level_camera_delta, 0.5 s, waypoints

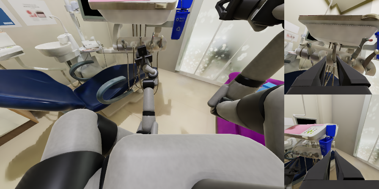R 306 -22 469, -25 -8 96, 97 0 25, 11. L -8 154 545, -23 -52 82, 97 -23 12, 29. Base. Camera 1017, 0 72 70, 100 0 0

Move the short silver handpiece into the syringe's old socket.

R500500500500500500501 L503498515497499498501
